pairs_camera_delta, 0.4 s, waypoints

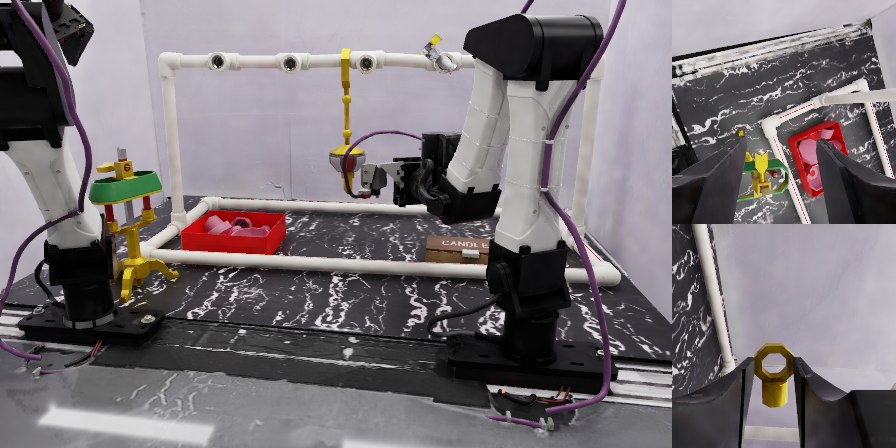R 181 -97 966, -11 -27 96, -2 -96 -28, 34. L -448 -253 791, -54 38 75, 45 -62 64, 60. Camera 383, 0 -95 -31

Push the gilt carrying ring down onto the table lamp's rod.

R: position x=-134 y=+19 z=-96 rotation rx=-2.3 ry=-21.2 rz=+5.6 grip=-14 | L: position x=+0 y=+0 z=+0 grip=+1
